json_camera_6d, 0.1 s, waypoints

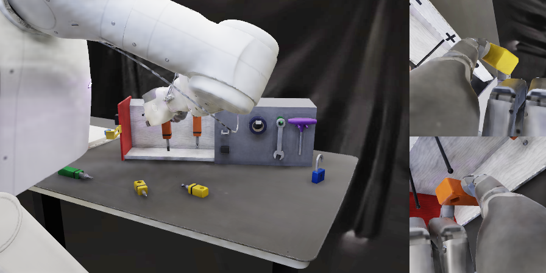R -107 -48 1067, 8 8 99, 100 2 -8, 21, tips -42 -85 195, -40 -113 194, -23 -77 97, -3 -80 91, 15 -86 82. L -80 -210 1131, 0 44 90, 100 -8 4, 22, tips -41 84 196, -41 114 196, -20 77 100, 0 78 93, 19 82 85. Camera 397, 0 -96 -29
{"right": {"position": [-0.107, -0.048, 1.067], "rotation": [0.028, -0.997, 0.077, 0.997, 0.022, -0.079], "gripper": 0.021, "thumb": [-0.042, -0.085, 0.195], "index": [-0.040, -0.113, 0.194], "middle": [-0.023, -0.077, 0.097], "ring": [-0.003, -0.080, 0.091], "little": [0.015, -0.086, 0.082]}, "left": {"position": [-0.080, -0.210, 1.131], "rotation": [-0.091, -0.894, 0.438, 0.996, -0.083, 0.037], "gripper": 0.022, "thumb": [-0.041, 0.084, 0.196], "index": [-0.041, 0.114, 0.196], "middle": [-0.020, 0.077, 0.100], "ring": [0.000, 0.078, 0.093], "little": [0.019, 0.082, 0.085]}}

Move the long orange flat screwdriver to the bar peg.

{"right": {"position": [-0.118, -0.053, 1.063], "rotation": [0.031, -0.996, 0.086, 0.996, 0.023, -0.087], "gripper": 0.000, "thumb": [-0.042, -0.085, 0.195], "index": [-0.040, -0.113, 0.194], "middle": [-0.023, -0.077, 0.098], "ring": [-0.003, -0.080, 0.091], "little": [0.015, -0.087, 0.082]}, "left": {"position": [-0.080, -0.210, 1.131], "rotation": [-0.090, -0.894, 0.440, 0.996, -0.082, 0.037], "gripper": 0.000, "thumb": [-0.041, 0.083, 0.196], "index": [-0.041, 0.113, 0.196], "middle": [-0.020, 0.077, 0.100], "ring": [0.000, 0.078, 0.093], "little": [0.019, 0.082, 0.085]}}
